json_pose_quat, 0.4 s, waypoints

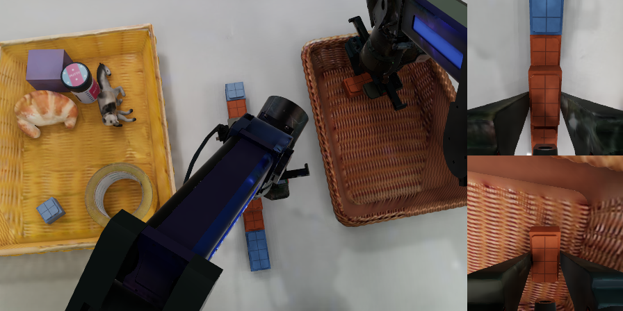R 487 -326 25, -1 0 -100, 100 9 -1, 31. L 341 -83 42, -1 1 -100, 9 100 1, 31. Camera 210 -22 802, 25 -6 -97, -24 -97 0
{"right": {"position": [0.487, -0.326, 0.025], "rotation": [0.003, -0.673, -0.739, 0.005], "gripper": 0.031}, "left": {"position": [0.341, -0.083, 0.042], "rotation": [0.005, -0.046, -0.999, -0.004], "gripper": 0.031}}

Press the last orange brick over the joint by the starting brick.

{"right": {"position": [0.486, -0.325, 0.033], "rotation": [0.002, -0.671, -0.742, 0.004], "gripper": 0.000}, "left": {"position": [0.341, -0.083, 0.038], "gripper": 0.046}}
